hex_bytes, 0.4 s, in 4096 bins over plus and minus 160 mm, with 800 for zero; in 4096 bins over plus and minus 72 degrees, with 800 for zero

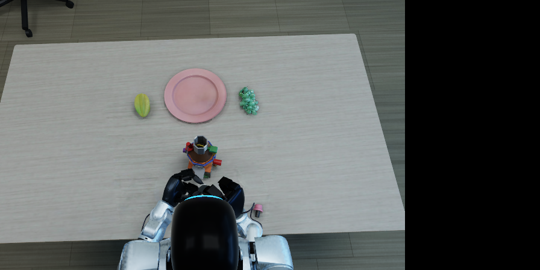R -13 883 198, -95 16 26, -14 -99 10, 18, tips -51 70 118, -48 93 125, -62 41 42. L -15 888 202, 93 -37 -7, 4 -8 100, 15, tips 5 77 130, 5 96 127, 45 43 58. Camera 1082, -1 92 38, 100 1 0

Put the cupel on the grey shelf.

8297FE8108018047FFC468008008008008008008008008007FA80380E8037FB803FFF800800800800800800800800800
